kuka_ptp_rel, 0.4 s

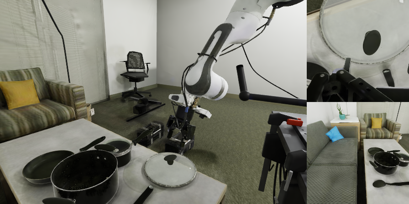R joints -52 70 25 -110 -15 174 -89, 517 -147 134, 18 29 -94, -86 51 0, 85. Camera 291 480 516, 45 -85 -29, -88 -47 0

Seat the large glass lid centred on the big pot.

PTP_REL {A1 2.98, A2 6.25, A3 -1.59, A4 5.80, A5 0.67, A6 2.19, A7 2.82}
GRIP(85.2)
